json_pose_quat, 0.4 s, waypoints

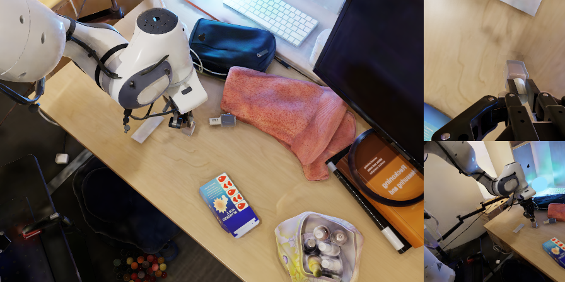R 582 143 75, 7 -5 -100, 66 75 1, 17. Camera 423 -293 923, 20 38 -90, 89 -46 0
{"arm": {"position": [0.582, 0.143, 0.075], "rotation": [0.041, 0.356, 0.934, -0.011], "gripper": 0.017}}

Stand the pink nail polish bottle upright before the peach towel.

{"arm": {"position": [0.579, 0.142, 0.063], "rotation": [0.052, 0.353, 0.934, -0.017], "gripper": 0.000}}
